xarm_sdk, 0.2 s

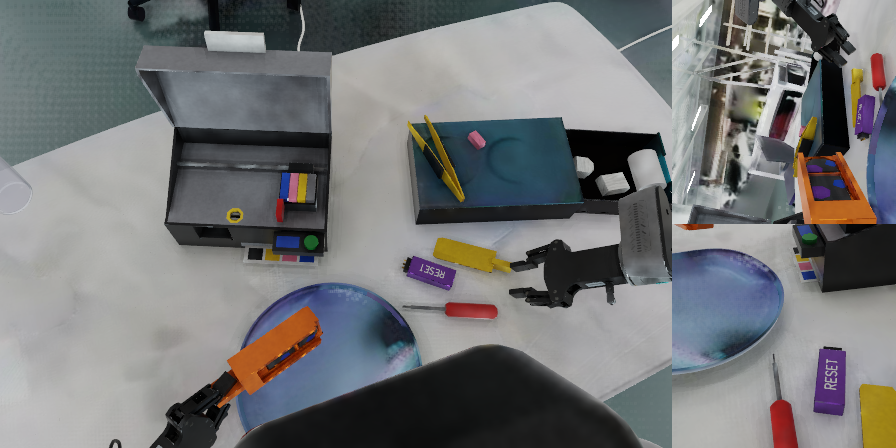R 226 -309 58, 32 59 -74, 87 -50 -3, 35. L 211 102 131, 55 -83 -10, -25 -5 -97, 10. Camera 101 10 725, 40 -14 -91, -34 -94 0
right.set_servo_cartesian([225.9, -309.1, 57.8, -177.8, -42.3, 58.6])
right.set_gripper_position(461)
left.set_servo_cartesian([211.2, 102.0, 130.7, -95.9, -13.5, -145.4])
left.set_gripper_position(131)

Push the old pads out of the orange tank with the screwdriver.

right.set_servo_cartesian([218.0, -306.7, 57.2, -176.9, -46.4, 58.9])
right.set_gripper_position(471)
left.set_servo_cartesian([208.5, 97.6, 127.7, -94.6, -4.6, -147.6])
left.set_gripper_position(0)
